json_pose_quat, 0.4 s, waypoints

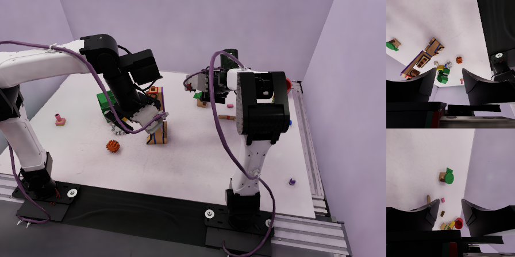R 440 -177 145, 57 51 -64, 71 9 70, 61. L 161 37 211, 8 -17 -98, -83 53 -16, 71. Camera -346 -219 727, 70 11 -71, 15 -99 0
{"right": {"position": [0.440, -0.177, 0.145], "rotation": [0.087, 0.533, 0.734, 0.413], "gripper": 0.061}, "left": {"position": [0.161, 0.037, 0.211], "rotation": [0.005, 0.476, -0.874, 0.096], "gripper": 0.071}}

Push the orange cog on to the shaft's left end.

{"right": {"position": [0.388, -0.127, 0.136], "rotation": [-0.178, 0.509, 0.747, 0.388]}, "left": {"position": [0.178, 0.087, 0.212], "rotation": [0.053, 0.684, -0.720, 0.107], "gripper": 0.072}}
